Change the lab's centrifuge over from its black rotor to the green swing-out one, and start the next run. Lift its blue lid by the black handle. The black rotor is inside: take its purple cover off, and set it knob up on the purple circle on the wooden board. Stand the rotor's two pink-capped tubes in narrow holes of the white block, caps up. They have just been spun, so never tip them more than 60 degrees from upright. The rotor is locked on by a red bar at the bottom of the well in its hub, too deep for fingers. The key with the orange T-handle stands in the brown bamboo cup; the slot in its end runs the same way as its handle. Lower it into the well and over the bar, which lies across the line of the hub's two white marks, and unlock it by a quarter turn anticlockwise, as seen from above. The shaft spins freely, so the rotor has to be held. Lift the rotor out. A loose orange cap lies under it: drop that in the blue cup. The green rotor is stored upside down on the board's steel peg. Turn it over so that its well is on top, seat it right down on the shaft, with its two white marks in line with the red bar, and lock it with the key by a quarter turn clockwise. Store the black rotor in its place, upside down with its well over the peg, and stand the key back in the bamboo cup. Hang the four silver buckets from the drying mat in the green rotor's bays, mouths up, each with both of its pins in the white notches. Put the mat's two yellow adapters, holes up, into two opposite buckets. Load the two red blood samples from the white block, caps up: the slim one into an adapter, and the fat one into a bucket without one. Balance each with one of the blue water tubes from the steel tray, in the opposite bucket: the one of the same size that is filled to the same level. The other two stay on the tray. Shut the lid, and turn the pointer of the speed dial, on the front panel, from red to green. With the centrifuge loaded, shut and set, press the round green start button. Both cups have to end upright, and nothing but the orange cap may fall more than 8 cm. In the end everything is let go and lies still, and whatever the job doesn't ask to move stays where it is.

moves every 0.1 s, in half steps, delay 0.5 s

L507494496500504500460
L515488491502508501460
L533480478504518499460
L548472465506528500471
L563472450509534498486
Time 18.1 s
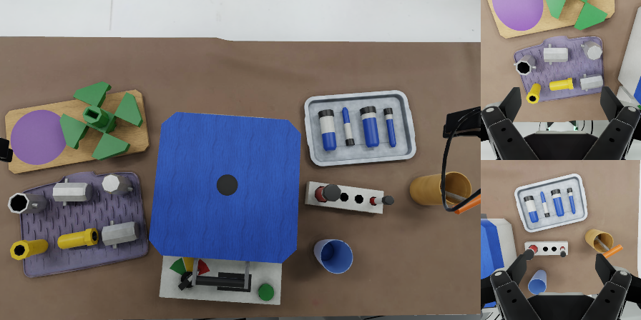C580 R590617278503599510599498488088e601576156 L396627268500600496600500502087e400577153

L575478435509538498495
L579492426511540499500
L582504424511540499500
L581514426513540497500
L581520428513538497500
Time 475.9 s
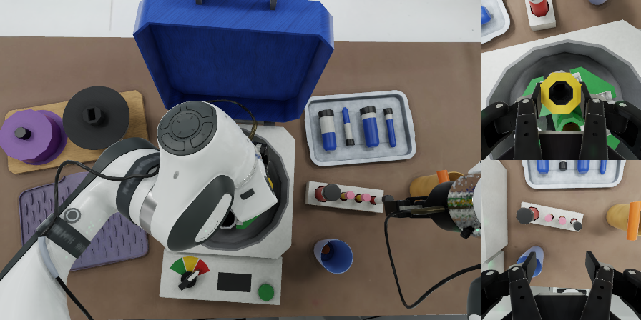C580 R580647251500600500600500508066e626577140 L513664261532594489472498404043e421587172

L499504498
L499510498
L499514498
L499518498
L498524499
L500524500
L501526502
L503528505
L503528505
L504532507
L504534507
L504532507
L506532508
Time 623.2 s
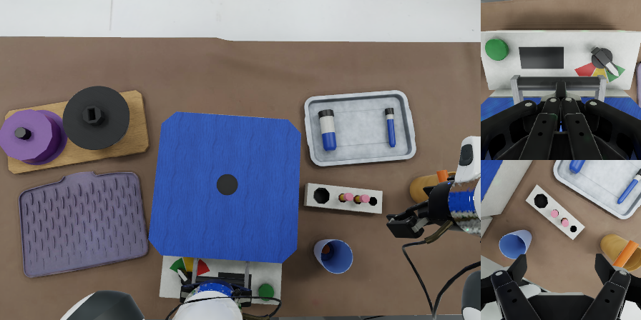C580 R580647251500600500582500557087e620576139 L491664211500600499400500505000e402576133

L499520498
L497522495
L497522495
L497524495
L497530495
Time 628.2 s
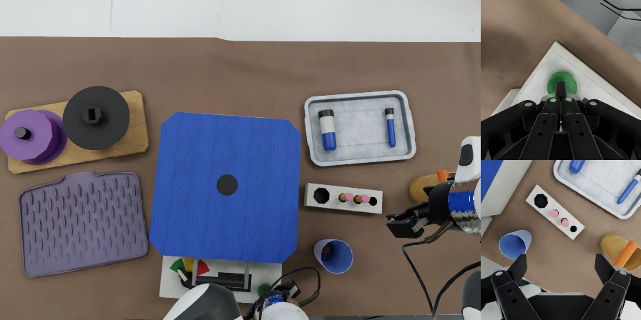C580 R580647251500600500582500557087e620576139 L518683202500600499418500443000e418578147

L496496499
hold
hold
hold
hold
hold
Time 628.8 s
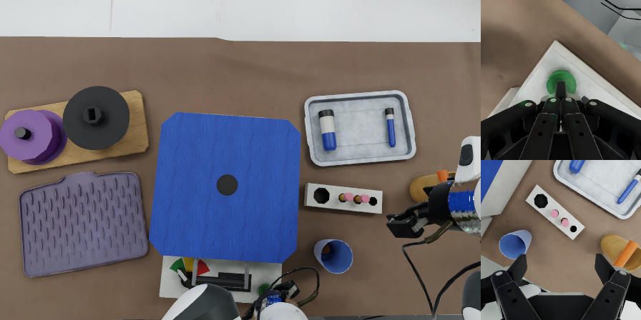C580 R580647251500600500582500557087e620576139 L517683202500600500418500442000e418578147

L502506501
L502510501
L502514501
L504518501
L504520501
L506520502
L506522502
L508524502
L508526502
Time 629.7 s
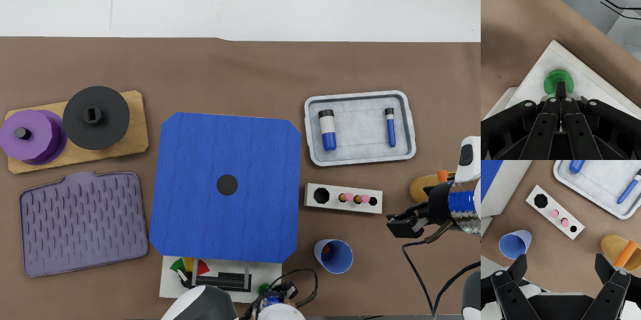C580 R580647251500600500582500557087e620576139 L516684202500600500418500443000e417578146

L508528502
L508530502
L508534502
L508532502
L508532502
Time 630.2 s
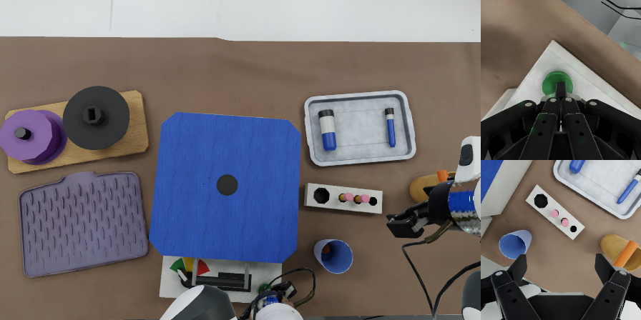C580 R580647251500600500582500557087e620576139 L516685202501600500418501443000e417578146

L508532502
L508532502
L508532502
L508532502
L508532502
L508532502
L508522502
L508512502
L506484502
L504458501
L495422497499500504540
L484392492497500503540
L471376484498500501540
L464372480496502501540
L466396479496502499540
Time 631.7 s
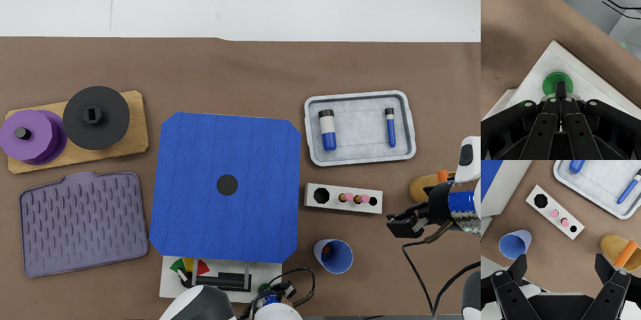C580 R580647251500600500582500557087e620576139 L516685202501600501418501443000e416578145

L472422480494504498540
L485456486492504498537
L494480490492504500525
L500494494490504499513
L502498494490504499500
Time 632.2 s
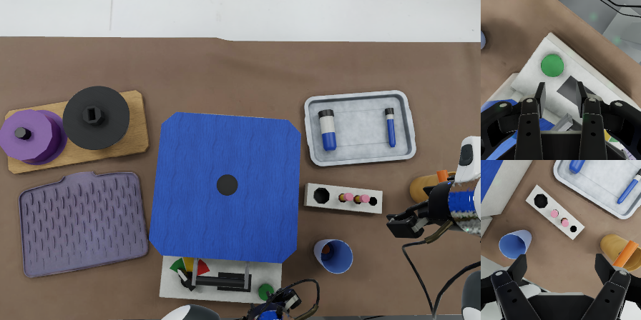C580 R580647251500600500582500557087e620576139 L512665201499600503419501441049e411577139

L503498495490504499500
L503498495490504499500
L504496499492504500500
L506496502
L508498502
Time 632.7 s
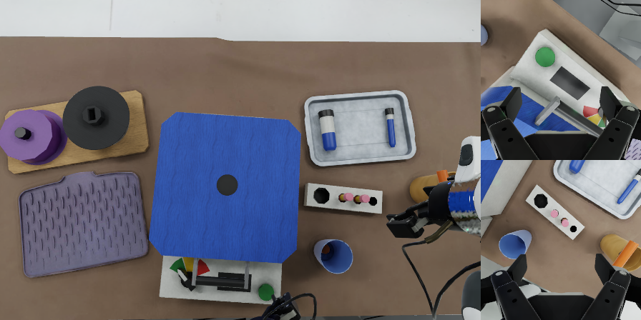C580 R580647251500600500582500557087e620576139 L509660199500600504419502442086e408576135

L508500500
L508504500
L508504500
L506504500
L503502497
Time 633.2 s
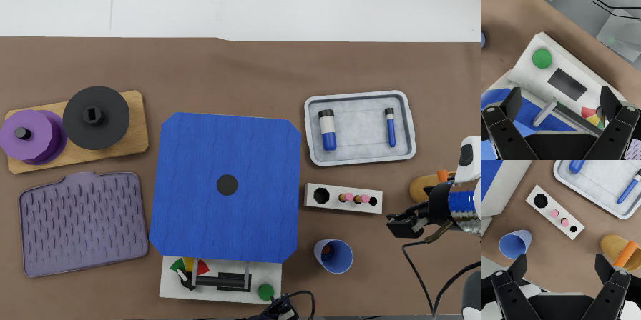C580 R580647251500600500582500557087e620576139 L509659199500600500418500443086e408576136

hold
hold
hold
hold
hold
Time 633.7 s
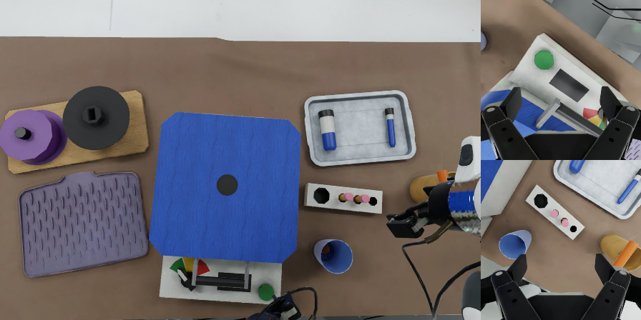C580 R580647251500600500582500557087e620576139 L510660199500600499418499443086e409576137

L496498501
L496498501
L496498501
L496498501
L496498501
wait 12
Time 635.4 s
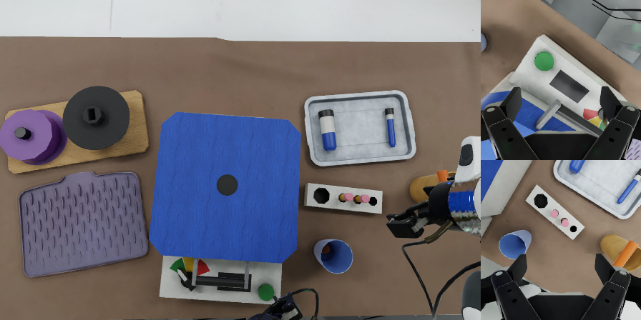C580 R580647251500600500582500557087e620576139 L510659199500600499418499443086e409576137

hold
hold
hold
hold
hold
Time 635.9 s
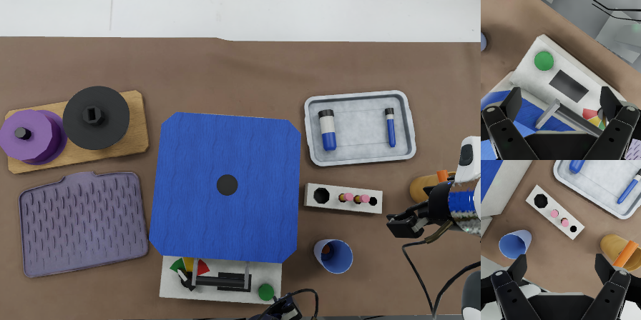C580 R580647251500600500582500557087e620576139 L510659199500600499418499443086e409576137

done
